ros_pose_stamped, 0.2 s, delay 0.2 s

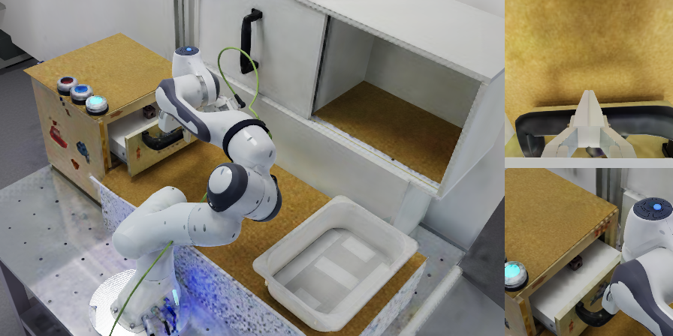R 327 210 141, 4 8 -100, -100 9 -3, 0. Camera -639 -867 1262, 59 48 -65, 67 -74 6
pose: {position: {x: 0.3267, y: 0.2099, z: 0.1414}, orientation: {x: -0.674, y: 0.737, z: 0.015, w: 0.039}}
gripper: {position: 0.0000}

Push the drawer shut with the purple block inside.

pose: {position: {x: 0.3272, y: 0.2806, z: 0.1455}, orientation: {x: -0.674, y: 0.738, z: 0.029, w: 0.031}}
gripper: {position: 0.0001}
